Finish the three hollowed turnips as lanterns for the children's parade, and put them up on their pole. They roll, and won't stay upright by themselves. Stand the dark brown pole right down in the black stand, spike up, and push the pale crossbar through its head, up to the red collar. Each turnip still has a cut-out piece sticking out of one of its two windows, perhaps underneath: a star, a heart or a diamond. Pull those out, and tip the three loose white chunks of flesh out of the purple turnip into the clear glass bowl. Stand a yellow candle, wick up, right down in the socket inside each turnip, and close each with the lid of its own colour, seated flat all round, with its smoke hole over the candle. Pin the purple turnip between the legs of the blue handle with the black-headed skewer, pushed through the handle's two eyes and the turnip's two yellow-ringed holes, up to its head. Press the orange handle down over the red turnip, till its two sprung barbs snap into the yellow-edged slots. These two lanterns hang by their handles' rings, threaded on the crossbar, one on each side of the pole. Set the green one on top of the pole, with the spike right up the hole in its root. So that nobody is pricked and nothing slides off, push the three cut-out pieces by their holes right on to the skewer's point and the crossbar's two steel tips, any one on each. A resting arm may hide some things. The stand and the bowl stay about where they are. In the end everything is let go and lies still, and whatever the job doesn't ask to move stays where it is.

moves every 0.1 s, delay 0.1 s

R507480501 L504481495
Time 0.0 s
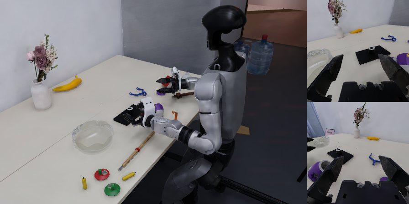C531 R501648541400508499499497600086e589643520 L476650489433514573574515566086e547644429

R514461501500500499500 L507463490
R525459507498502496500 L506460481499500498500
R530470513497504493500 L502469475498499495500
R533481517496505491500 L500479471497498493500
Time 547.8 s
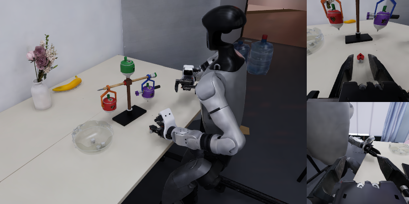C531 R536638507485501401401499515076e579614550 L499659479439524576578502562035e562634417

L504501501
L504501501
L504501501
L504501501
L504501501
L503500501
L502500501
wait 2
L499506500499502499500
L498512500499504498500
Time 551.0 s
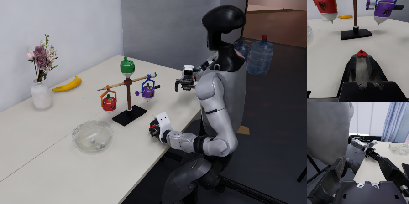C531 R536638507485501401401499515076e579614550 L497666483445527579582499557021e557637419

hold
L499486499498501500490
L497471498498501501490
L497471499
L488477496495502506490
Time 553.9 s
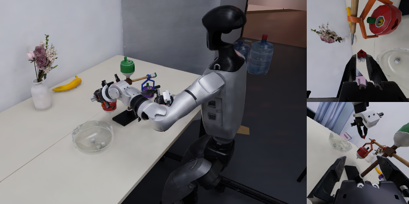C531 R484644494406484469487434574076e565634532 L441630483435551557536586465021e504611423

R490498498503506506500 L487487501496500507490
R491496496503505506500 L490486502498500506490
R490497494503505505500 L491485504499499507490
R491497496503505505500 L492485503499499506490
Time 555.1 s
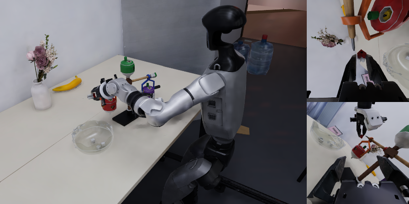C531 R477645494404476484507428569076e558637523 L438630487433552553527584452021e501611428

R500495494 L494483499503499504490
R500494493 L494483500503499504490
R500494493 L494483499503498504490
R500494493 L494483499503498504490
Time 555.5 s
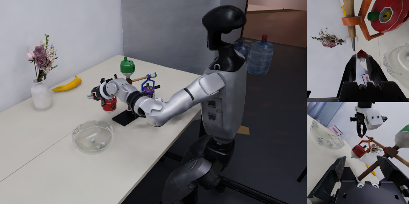C531 R477645494404476484507428569076e558637523 L438630487433552553526584452021e501611428

R500494493 L494483499503498504490
R501495494 L494484498503498503490
R501497495 L494484499503498503490
R501498497 L494484498503498503490
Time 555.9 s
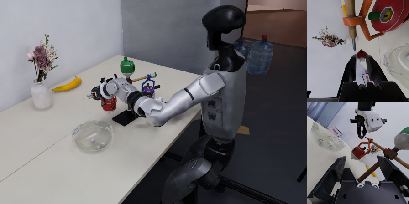C531 R477644493405474483507428569076e558637523 L438630487433551553526584452021e501611428

R500499498 L494484498503498503490
R500500498 L494484499503499503490
L494484499503499503490
L494484499503499503490
R500500498 L493483498503498504490
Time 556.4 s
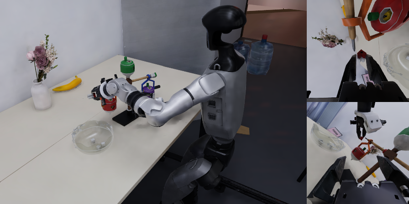C531 R477644493405474483507429570076e558637523 L438630487433552553526584452021e501611428

R500500498 L493483498503498504490
L493483498503498503490
L493483498503498503490
L493483498503498503490
L494483498503498504490
L494483499503498504490
L495486499503498503490
L495487499502499503490
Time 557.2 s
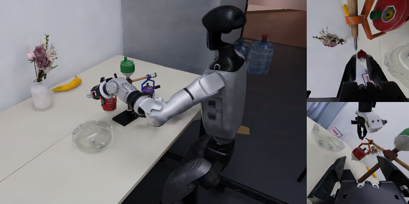C531 R477644492405474483507428570076e558637523 L438629487432551553526584453021e501611428

L495488499502499503490
L496488499502499502490
L495488498502499502490
L495488499502499502490
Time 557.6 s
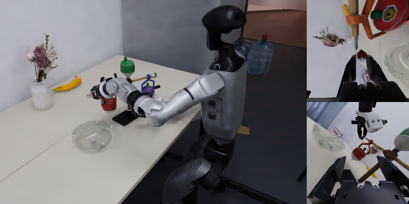C531 R477644492405474483507428570076e558637523 L438629487432551553526584453021e501611428

L495488499502499503490
L496489498502498503490
L496489499503499502490
L496489499502499502490
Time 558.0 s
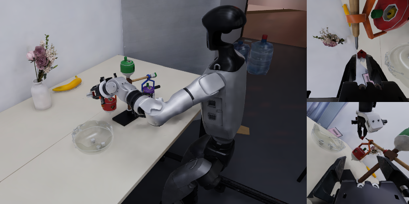C531 R477644492405474483507428570076e558637523 L438629487432551553526584453021e501610428

L496489499502499502490
L496489499502499502490
L496489499502499502490
L500485500501496504490
L504481501499493505490
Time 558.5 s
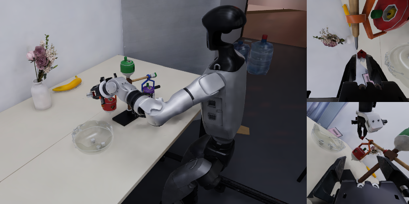C531 R477644492405474483507428570076e558637523 L438629487432551553526584453021e501610428

L503482502500494505490
L500487500501496503490
L497489499502498502490
L497489499
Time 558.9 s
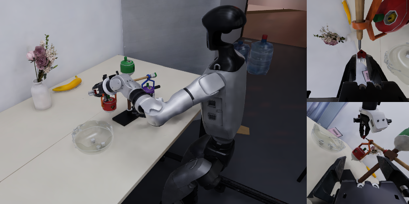C531 R477644492405474483507428570076e558637523 L439627487429550549527584452021e501611428

L497489499502499502490
L496489500502499503490
L496489500502499503490
L496489499502499503490
L496489499502499503490
L496489499502499503490
L496489499502499502490
L496489499502499502490
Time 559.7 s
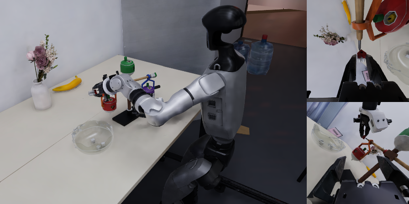C531 R477644492405474483507428570076e558637523 L439627487429550549527584453021e501611428

L497491499
L497492499
L497492499
L497493499
L497493499
L497493499
L497493499
L498493499
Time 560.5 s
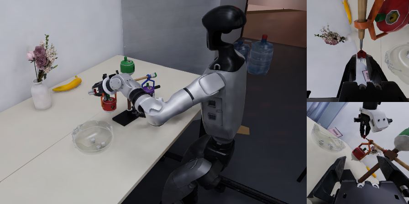C531 R477644492405474483507428570076e558637523 L439626487428550549526584453021e501610428

L498494499
L499496499
L499497499
L499497499
L499497500
L499497500
L501499501
L502501501
L502501501
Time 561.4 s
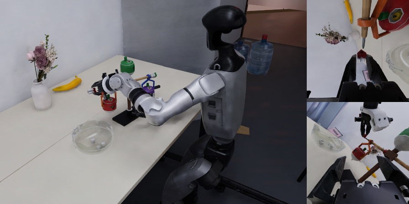C531 R477644492405474483507428570076e558637523 L439625487428549549526585454021e501610428

hold
hold
hold
L501501501
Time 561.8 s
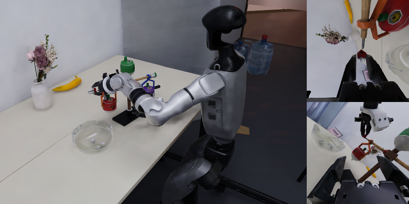C531 R477644492405474483507428570076e558637523 L439625487427548549526585454021e501611428

L501502501
L501502501
hold
hold
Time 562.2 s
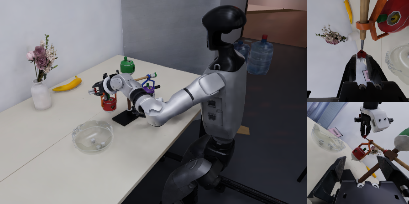C531 R477644492405474483507428570076e558637523 L440626488427548549526585454021e501611428

hold
L501501501
hold
L502500501
L502500501
L502500501
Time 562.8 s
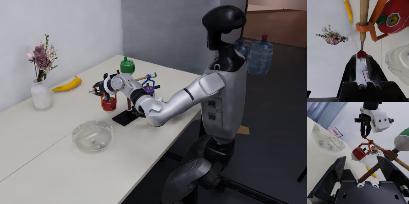C531 R477644492405474483507428570076e558637523 L440626488427548549525585454021e501611428

L501501501
L502501501
L502501501
L502500501
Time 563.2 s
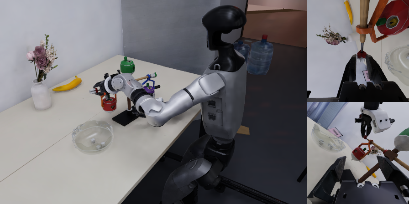C531 R477644492405474483507428570076e558637523 L441626489427548549525585454021e501611428

L502500501
L502501501
L502501501
L503501502
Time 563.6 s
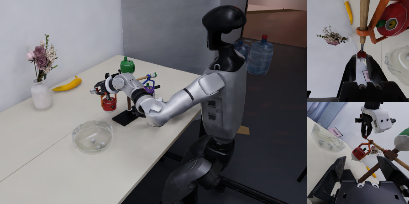C531 R477644492405474483507428570076e558637523 L441626489427548549525585454021e501612428

L505501504
L505500503
L505500503
L506501504
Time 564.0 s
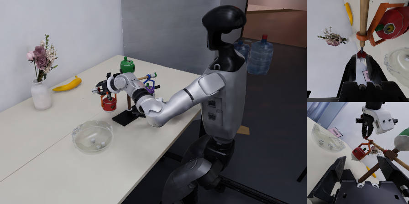C531 R477644492405474483507428570076e558637523 L443626490427548549526585454021e501612429

L504501503
L505500503499500499490
L505500503
L505500504
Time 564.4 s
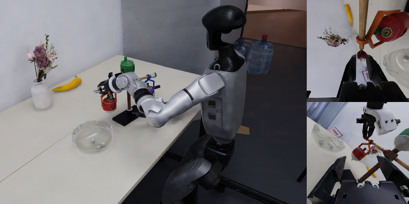C531 R477644492405474483507428570076e558637523 L444626491428549549526585454021e501613429

L505499505
L506499505
L505498504
L502498502
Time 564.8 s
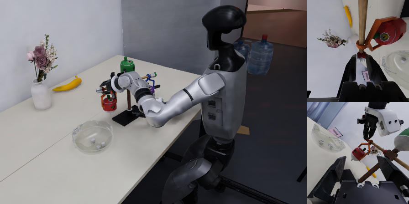C531 R477644492405474483507428570076e558637523 L446627493428549548527584454021e501613430

L501498502
L501499502
L501499502
L501499502
L501499502
L501498502
L501499502
L501499502
L501499502
L501499502
L501499502
L501499502
L501499502
L501499502
L501499502
hold
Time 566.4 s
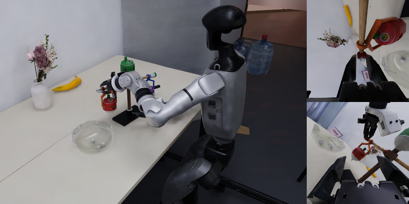C531 R477644492405474483507428570076e558637523 L446627493427549548527584454021e501613430

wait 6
L500500500
L498501499
L498501499500501500514
L499502498500501500512
L498502496500499499508
L496502494
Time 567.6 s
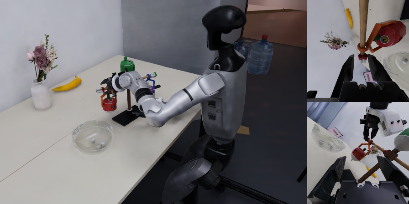C531 R477644492405474483507428570076e558637523 L447626494429549551524585453031e501613430

L496502493499497499500
L496502493499497499500
L506496486500497499500
L515489479500497499500
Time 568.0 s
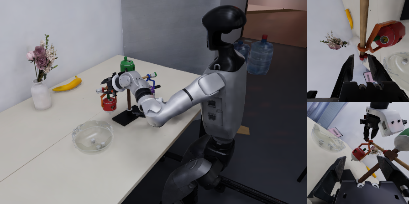C531 R477644492405474483507428570076e558637523 L448626494429549551525585453031e501613429

R514498507495499497500 L518488475504495497500
R527496513489499495500 L515490475508494495500
R531494514487499495500 L510494477509494495500
R530490511485499496500 L509493476511493495500
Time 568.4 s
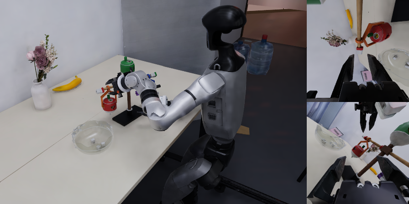C531 R483644495404477483503433574076e564637527 L454623487429549551529586457031e504612423

R532491514485499495500 L510492474512492494500
R530492514486499495500 L509492475511493494500
R531491514486499496500 L509490475511493495500
R533492514485499496500 L509491474512492495500
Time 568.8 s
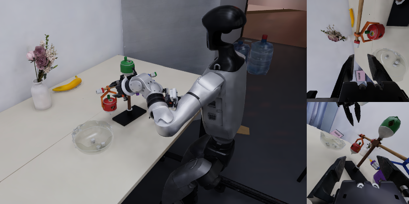C531 R494642501403481486499445583076e576636533 L459621480430547553537588471031e510613416

R531492514486499496500 L508492475511493495500
R531491513485499496500 L508491475511493495500
R532492513486499496500 L509492475511493495500
R531493513486499495500 L509494476510493495500
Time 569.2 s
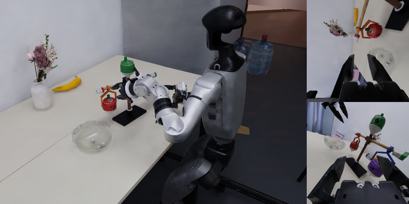C531 R505641506402485488496459591076e586633538 L463619473429544555544589486031e516615411

R519494507490499498500 L505495482506495497500
R516495506492499498500 L501499489502497498500
R515497506493499498500 L499503494499498498500
R517498507493499497500e518490501 L499507495498498497500
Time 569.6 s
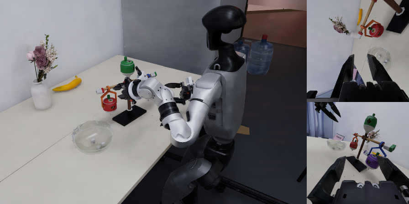C531 R512639509401487489493469595076e593628540 L465615469428540557545589496031e520618409

R514498506493500498500e515493499 L499508495498498497500
R511498506495500498500 L499508495498498497500
R509498505496500498500 L498508495498498497500
R510500504496500498500 L498508495498498497500
